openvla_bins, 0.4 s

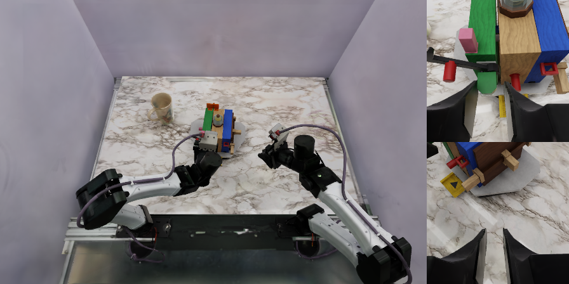R 185 40 885, -63 -35 69, 72 -60 35, 21. L -25 21 926, 10 -69 72, 99 11 -2, 32. Camera 951, 1 -50 -87

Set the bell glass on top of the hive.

128 128 128 128 128 128 66 135 129 128 127 123 119 98
